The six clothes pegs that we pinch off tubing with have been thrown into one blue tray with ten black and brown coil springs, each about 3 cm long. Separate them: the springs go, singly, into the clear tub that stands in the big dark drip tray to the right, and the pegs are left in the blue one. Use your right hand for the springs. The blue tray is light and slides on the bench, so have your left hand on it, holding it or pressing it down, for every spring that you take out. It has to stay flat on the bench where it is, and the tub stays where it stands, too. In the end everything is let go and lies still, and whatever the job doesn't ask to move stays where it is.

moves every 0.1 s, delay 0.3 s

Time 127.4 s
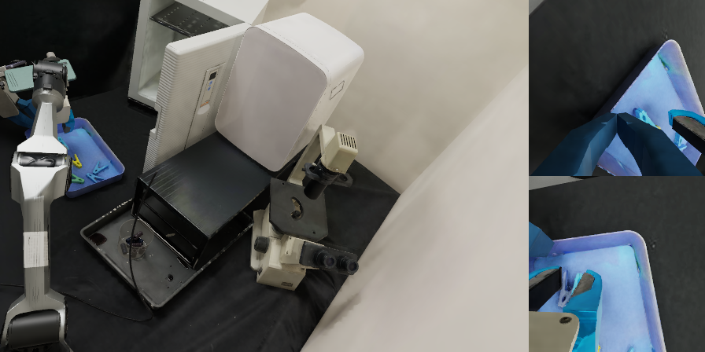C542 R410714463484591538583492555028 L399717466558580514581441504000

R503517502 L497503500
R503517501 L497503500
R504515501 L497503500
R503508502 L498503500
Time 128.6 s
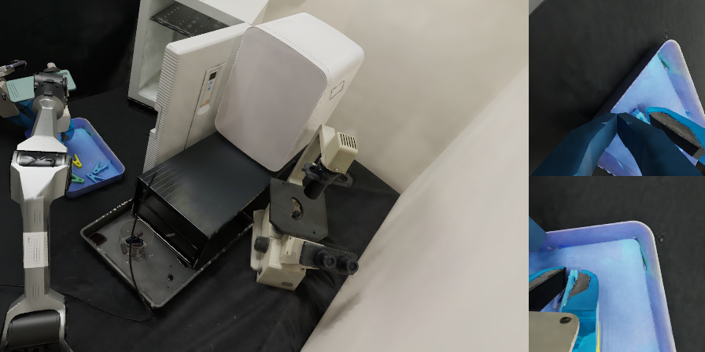C542 R410721463484591538583492555017 L399717466558580514581441504000

R502488501500498499490 L497503500
R501473500500496498490 L497503500
R501475500500497498490 L497503500
R501485499 L498503500
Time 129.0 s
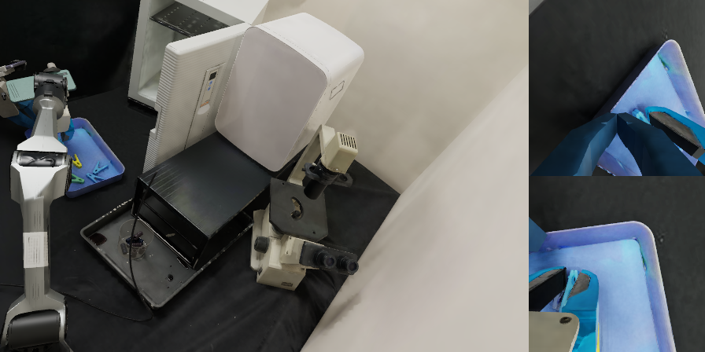C542 R410721463484591538583492555017 L399717466558580514581441504000

R501499498 L498503500
R501506497 L498503500
R501506498 L497503500
R501504498 L497503500
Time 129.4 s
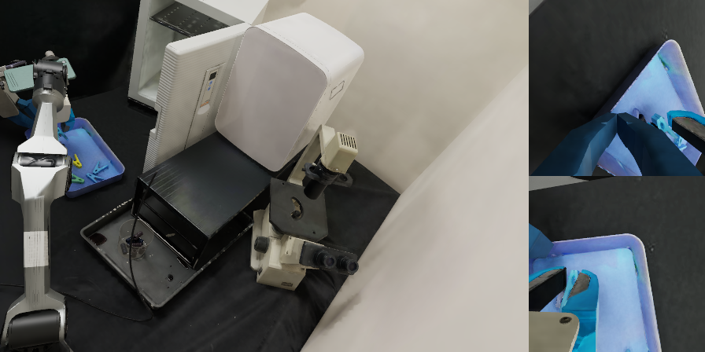C542 R410713464484591539582490557017 L399717466558580514581441504000

L498503500
L498503500
L497503500
R519499504 L497503500
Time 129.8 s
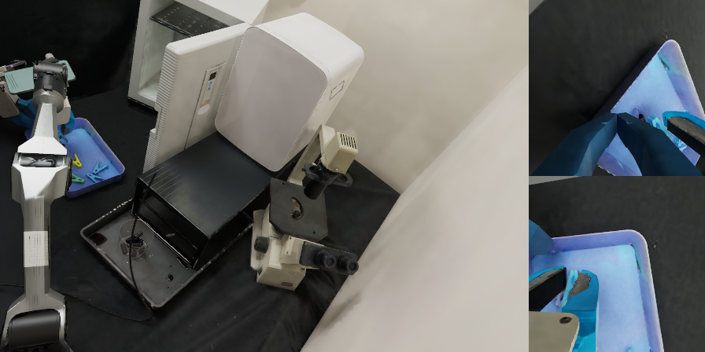C542 R411714463484591538582491557017 L399717466558580514581441504000

R537499508 L498503500
R548503511 L498503500
R550505512 L497503500
R531513510 L497503500
R512521507 L498503500
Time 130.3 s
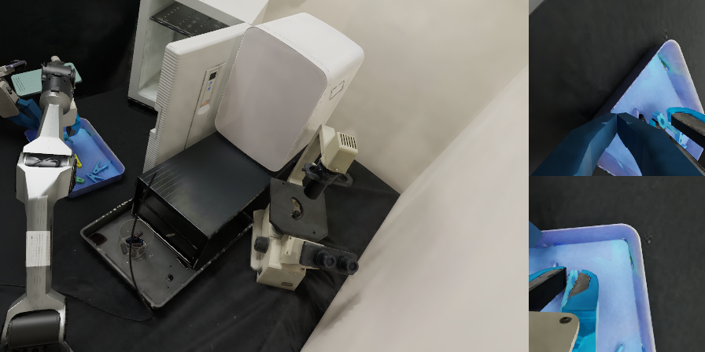C542 R419716464485592536581491558017 L399717466558580514581441504000

R500519504 L498503500
R494514503503499501490 L498503500
R495503504503499501514 L497503500
R495502502501499501512 L497503500
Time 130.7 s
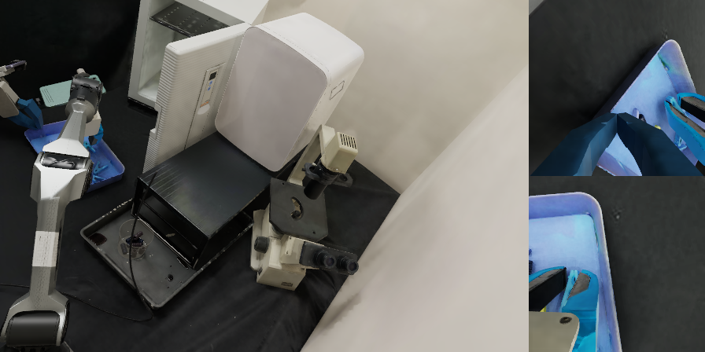C542 R429724466486592536582491557017 L399717466558580514581441504000

R495502500500500501508 L497503500
R496502500 L498503500
R496502500 L498503500
R496502500 L498503500
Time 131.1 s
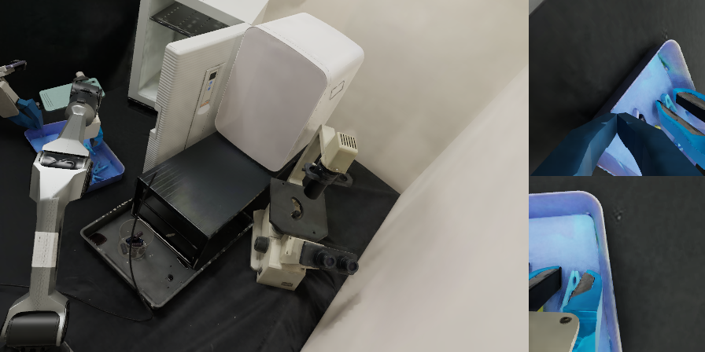C542 R429724467485591538582490557028 L399717466558580514581441504000

R496485499 L497503500
R497469498 L497503500
R495464478498499500500 L497503500
R495467459497497500500 L498503500
R494477441495496499493 L498503500
R492484434495496499493 L498503500
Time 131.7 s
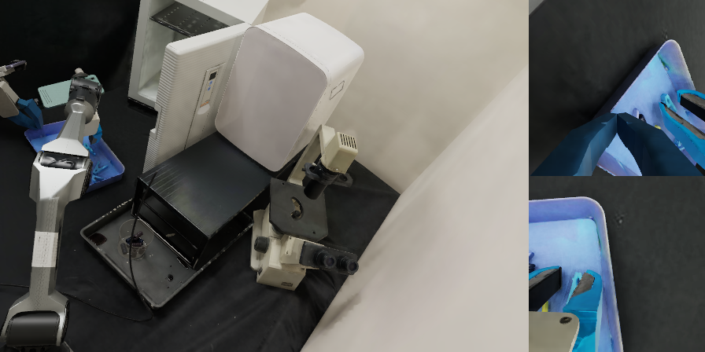C542 R428718466484591537581491557028 L399717466558580514581441504000

R493489457498497500500 L497503500
R496492482 L497503500
R499493499 L498503500
R501494502 L498503500
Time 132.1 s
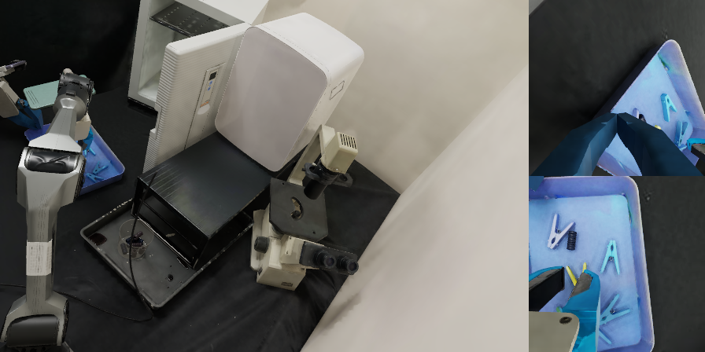C542 R425713445484594530579494561022 L399717466558580514581441504000

R501494502 L498503500
R502494501 L497503500
R501495501 L497503500
R501496501 L497503500
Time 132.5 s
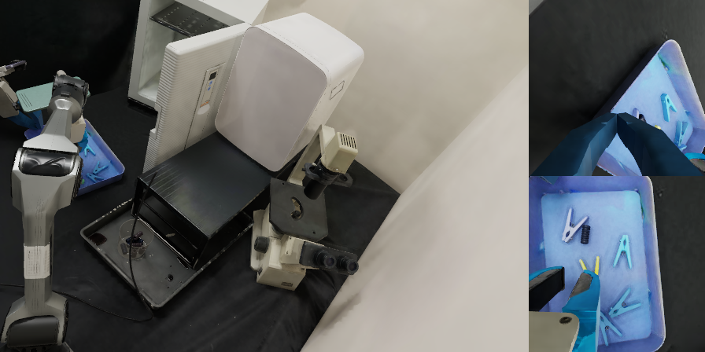C542 R424712444483594530579494562022 L399717466558580514581441504000

L498503500
L498503499
L498503500
R496503511500501504500 L497503500
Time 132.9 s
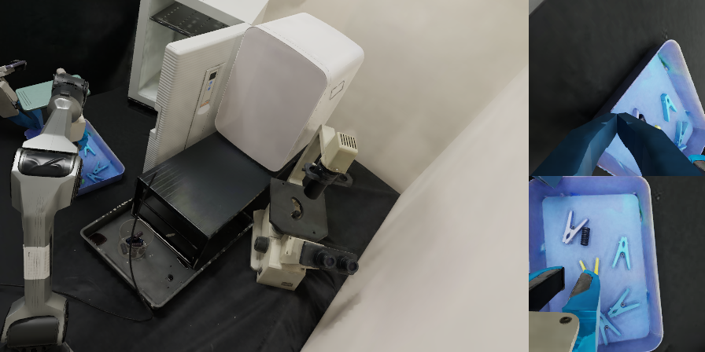C542 R424711445483593531578494562022 L399717466558580514581441504000

R490506522500502508500 L497503500
R485509531499503511500 L497503500
R482513533499503512500 L498503500
R485518523498502508500 L498503500
R488521514498500504500 L498503500
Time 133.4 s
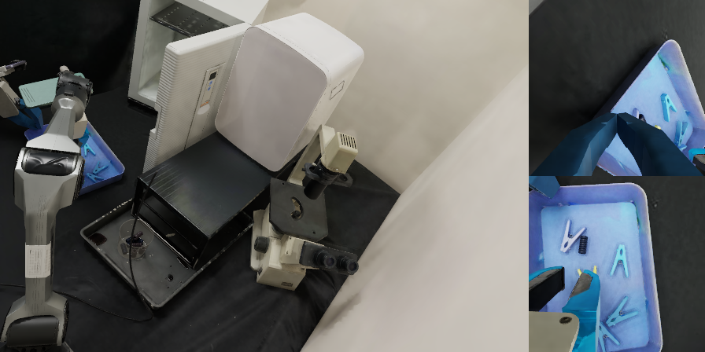C542 R422711451477591533580498560022 L399717466558580514581441504000

R492519506 L497503500
R495517502 L497503500
R496514502 L497503500
R497513502 L498503500
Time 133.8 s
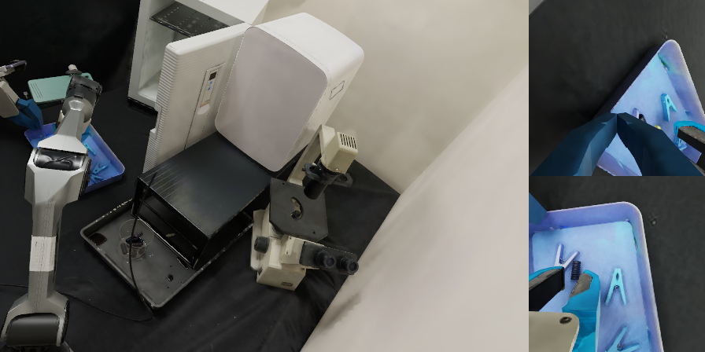C542 R419717457472590532581504558022 L399717466558580514581441504000

R497517499 L498503500
R497521498 L498503500
R499523497 L497503500
R500523496 L497503500
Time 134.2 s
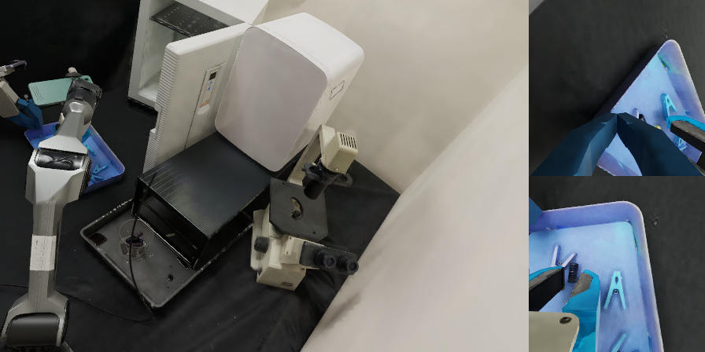C542 R418719458471590533581504559022 L399717466558580514581441504000

R500518496 L497503500
R500512497 L498503500
R500506499 L498503500
R499504500 L498503500
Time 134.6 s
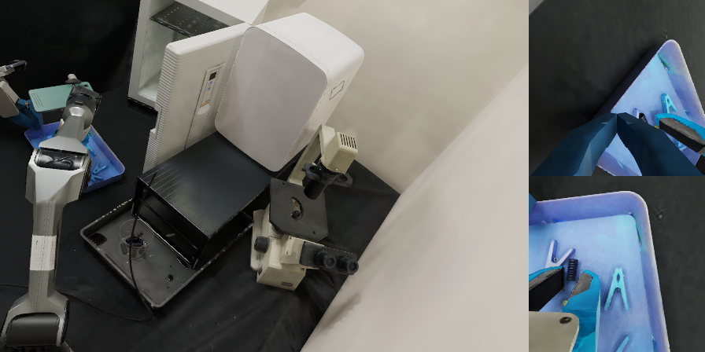C542 R418724457471590532581505559022 L399717466558580514581441504000

R500504500499501500478 L497503500
R500504500499501500478 L497503500
R499503500499501500490 L497503500
R499503500499500500490 L498503500
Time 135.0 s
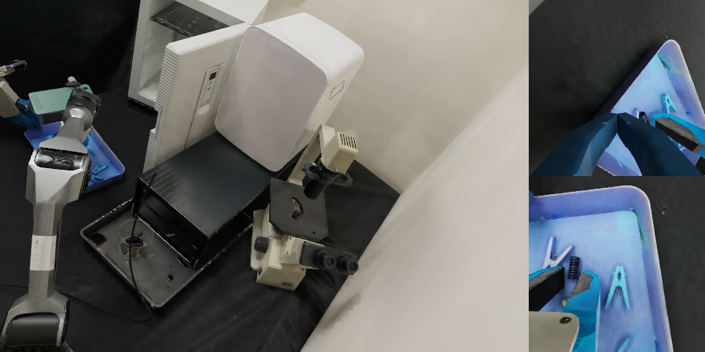C542 R418725457471590532581504559011 L399717466558580514581441504000

R500503500499500500490 L498503499
R499488500499499499490 L498503500
R498474499500497499490 L497503500
R504463489500497496490 L497503500
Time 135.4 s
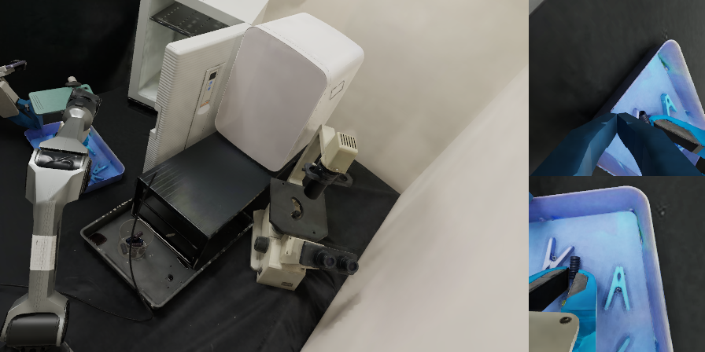C542 R418725458471590533581505559011 L399717466558580514581441504000

R510455481501497493490 L497503500
R520456468501498490490 L498503499
R526458459502499488490 L498503500
R518473468501499491490 L498503500
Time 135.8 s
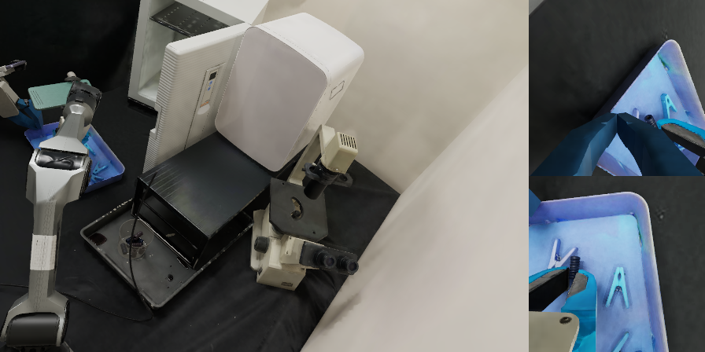C542 R420718455473591530580503560011 L399717466558580514581441504000

R509486482500499495490 L497503500
R502494493 L497503500
R500496495 L497503500
R500496495 L498503500
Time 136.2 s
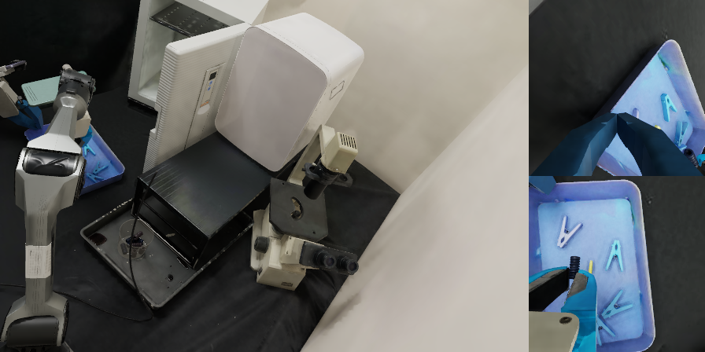C542 R426708447482593532579494561011 L399717466558580514581441504000

R500496495 L498503500
R499496496 L498503500
R499496498 L497503500
R499497499 L497503500
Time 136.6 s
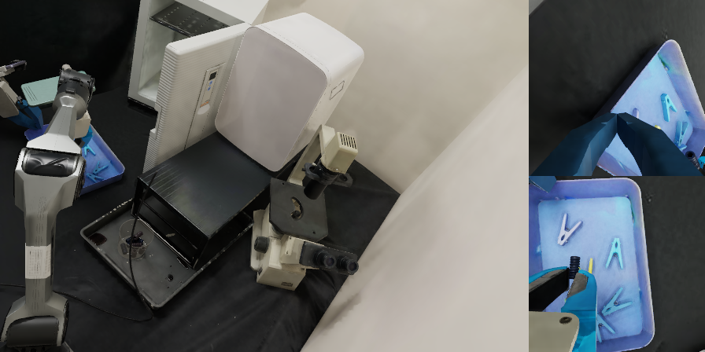C542 R426708446482593531579495561011 L399717466558580514581441504000

L497503500
L498503499
L498503499
L498503500
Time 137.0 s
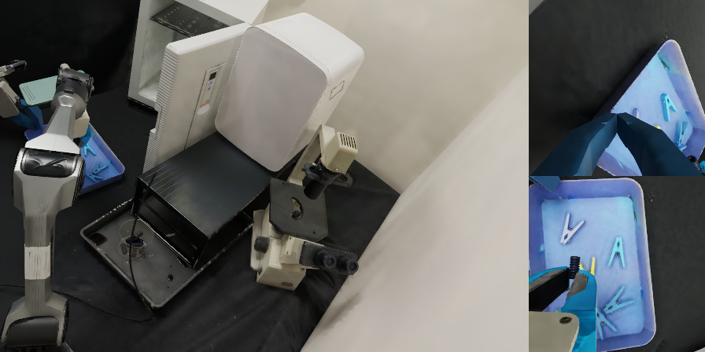C542 R426707445482593531579494561011 L399717466558580514581441504000

R515497483499508500491 L497503500
R531494467498516501490 L497503500
R541490458498522501491 L497503500
R546486459500525502490 L498503500
R549486460500526502490 L498503500
R549487459500526502490 L498503500
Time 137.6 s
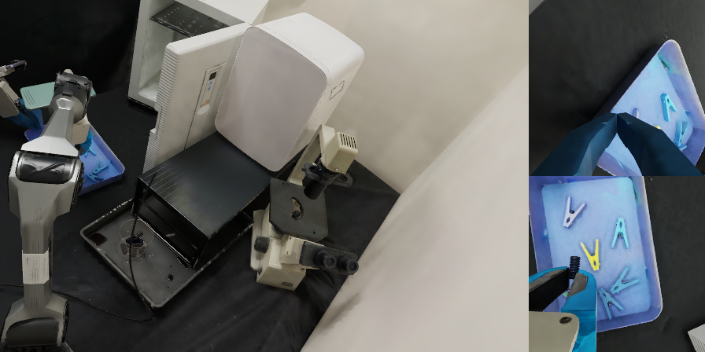C542 R432706434486595529586497551011 L399717466558580514581441504000

R548489459499525502490 L497503500
R547490458499524502490 L497503500
R548492456498524501490 L497503500
R550494453497524501490 L498503500
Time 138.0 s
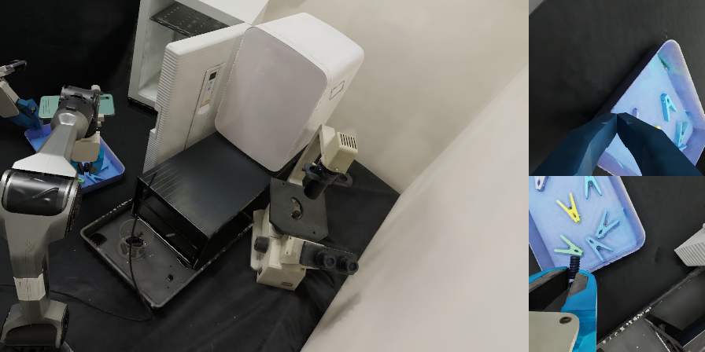C542 R448701419494595531597498525011 L399717466558580514581441504000

R551497453496525502490 L498503499
R552500454496526502491 L498503500
R553504456496527502491 L497503500
R554506457496527502490 L497503500
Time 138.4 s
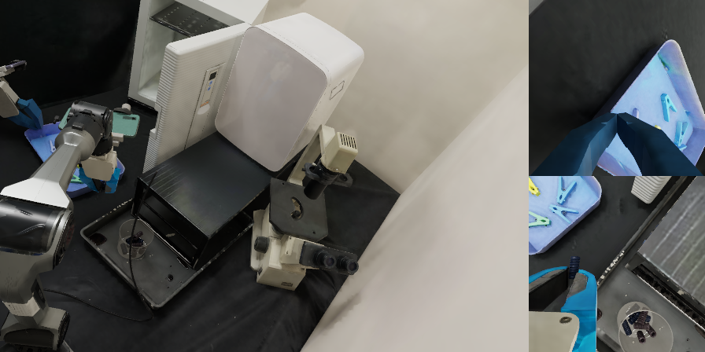C542 R463697404501595530600500498011 L399717466558580514581441504000

R547517464493522502491 L497503500
R538526470491518503490 L498503499
R522533483490510504490 L498503499
R511538492490505504490 L498503500
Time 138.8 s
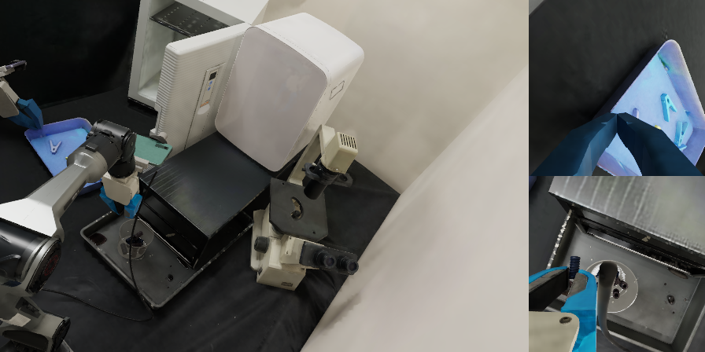C542 R481699390507597525595501469011 L399717466558580514581441504000

R505536501493502503491 L497503500
R504532507497501502491 L497503500
R504521508500501501514 L497503500
R504512506500501501507 L497503500
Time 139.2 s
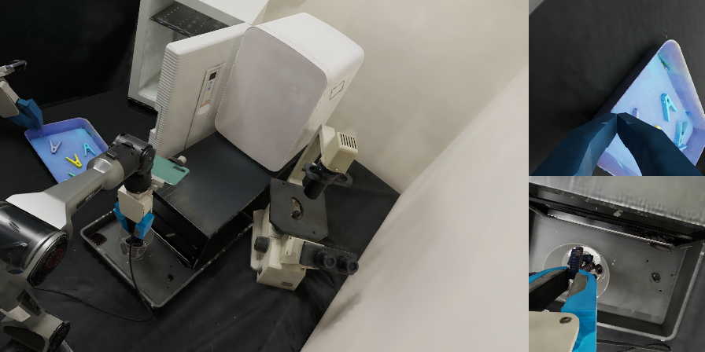C542 R486709385506599514592500461011 L399717466558580514581441504000

R503506503 L498503500
R502505502 L498503499
R502505502 L498503500
R501505503 L497503500
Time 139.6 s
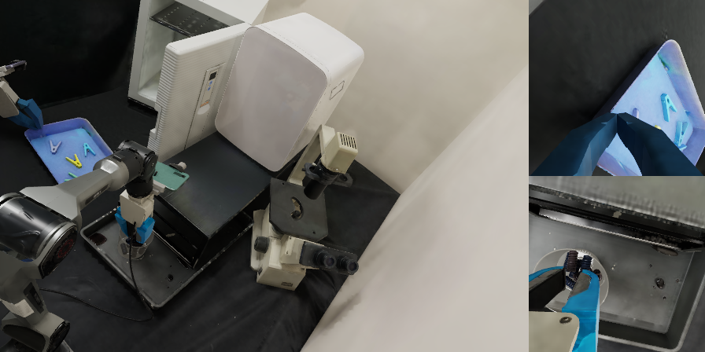C542 R487713386505599514592500460018 L399717466558580514581441504000

R501503503 L497503500
R500489501 L497503500
R499474500501500499500 L498503500
R498460498506499497500 L498496499
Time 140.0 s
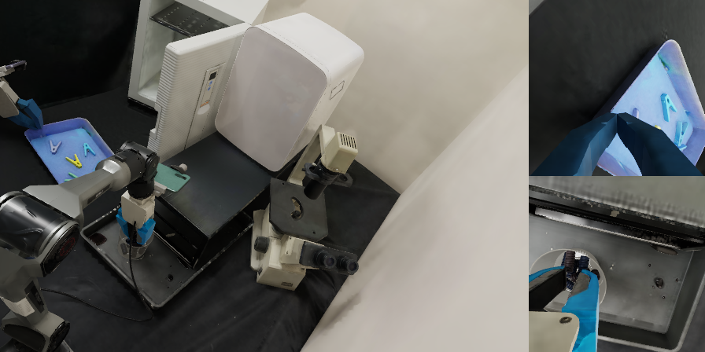C542 R487714386505599513592501460017 L399717466558580514581441504000

R496451497512499495500 L499489498
R491453491511499496500 L498478499501500501500
R486461485506500497500 L497467500502500501500
R487478485 L497460501503500500500
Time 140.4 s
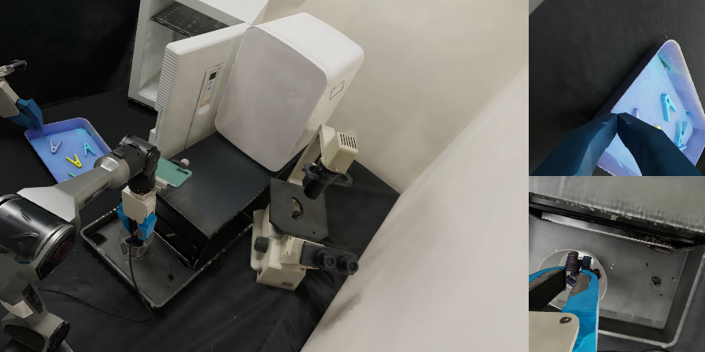C542 R487704387507598519591501459017 L398717466557581514581442505000

R492489490 L495460501504499499500
R498493496 L493468500
R501494498 L492474500
R501494498 L495481499
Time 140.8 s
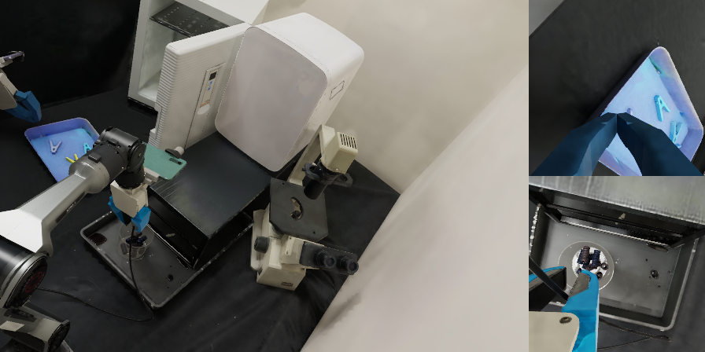C542 R483696384508597524592502460017 L397708468556581517582443503000

R501494498 L498486498
R501495499 L499489497
R500497500 L500489497
L500490498
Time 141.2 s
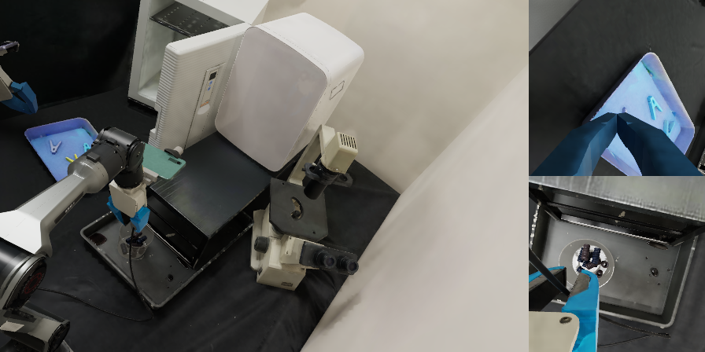C542 R484695383509597524591501459017 L395704468556581519582443503000

L501492499
L500495499
L500497499
hold
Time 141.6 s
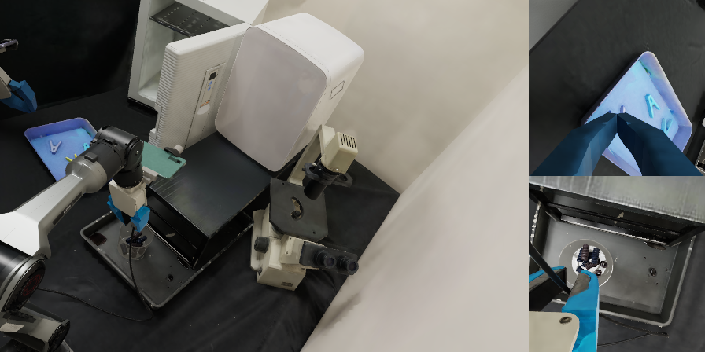C542 R484694383510597524591501459017 L395702468556581519582442503000

hold
hold
hold
hold
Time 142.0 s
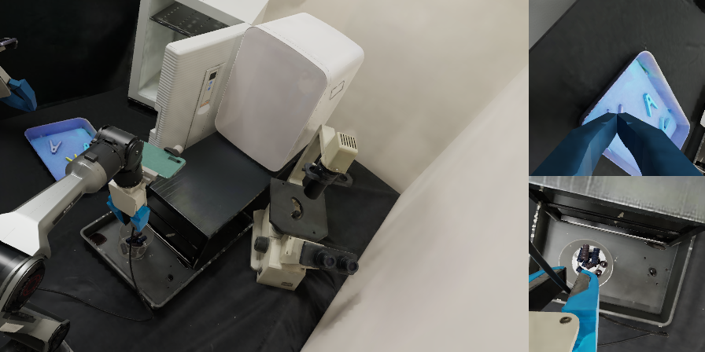C542 R484694383510597524591501460017 L395702468556580519582442503000

hold
hold
hold
hold
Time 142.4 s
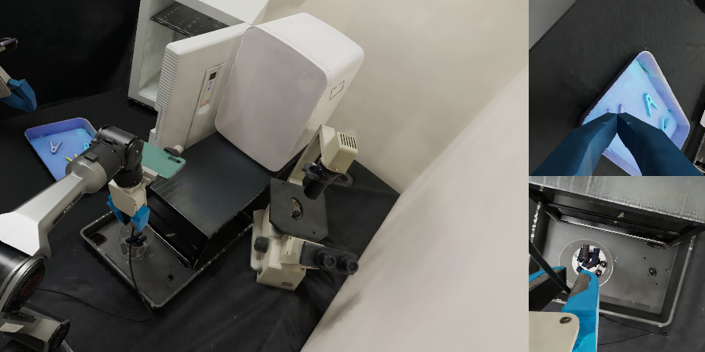C542 R484694383510597524591501460017 L395702468556580519582442503000

hold
hold
hold
hold
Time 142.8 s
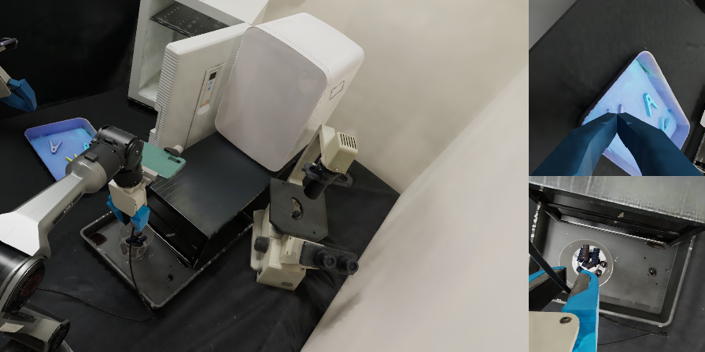C542 R484694383510597524591501460017 L395702468556580519582442503000

hold
